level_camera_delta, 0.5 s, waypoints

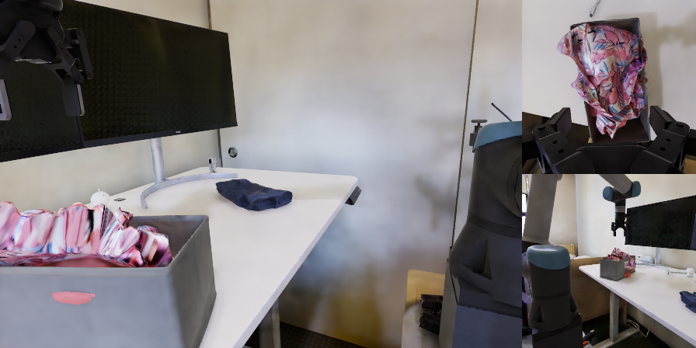R -243 -1 345, 0 100 0, 20 0 98, 85. Camera 284, -1 23 97, 100 5 0

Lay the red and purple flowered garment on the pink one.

done
